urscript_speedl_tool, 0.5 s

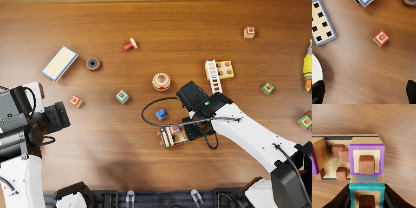R 130 841 182, 0 100 0, 96 0 27, 31. L -303 708 197, -15 87 48, 96 0 29, 85. Camera 903, 0 95 31, 100 0 0

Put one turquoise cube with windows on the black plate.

speedl(in_tool([-0.002, 0.007, 0.013, -0.01, -0.05, 0.02]), a=5) # right
rq_move(201) # right
speedl(in_tool([0.000, 0.000, 0.000, 0.00, 0.00, 0.00]), a=5) # left
rq_move(27) # left
